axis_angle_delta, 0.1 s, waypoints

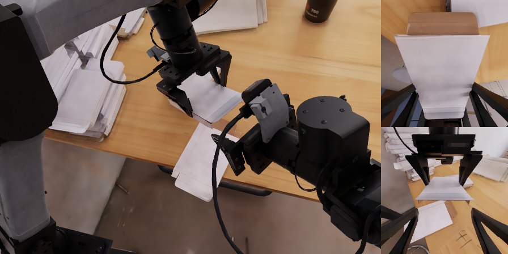R 276 3 125, 51 75 -42, 82 -57 -2, 98. L 326 74 115, -26 -34 -90, 82 -57 -3, 86. Camera 40 -10 558, 43 19 -88, 23 -97 -10

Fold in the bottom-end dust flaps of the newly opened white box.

right position: 0.8 1.1 0.7; rotation: 0.92 -0.39 0.00 1.4; gripper: 9.2
left position: 0.0 -0.1 0.1; rotation: -0.57 -0.70 -0.43 0.5; gripper: 8.3
